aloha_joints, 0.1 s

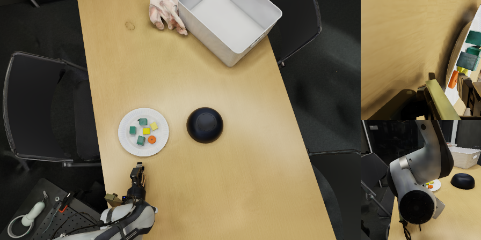R joints -33 10 8 -148 107 133 -76, 494 -84 34, 71 45 -54, 36 42 83, 30. Camera 569 -243 1078, 18 12 -98, 54 -84 0
[-0.581, 0.172, 0.137, -2.583, 1.861, 2.328, -1.320, 0.34]

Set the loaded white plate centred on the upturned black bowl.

[-0.565, 0.183, 0.155, -2.563, 1.922, 2.350, -1.231, 0.34]
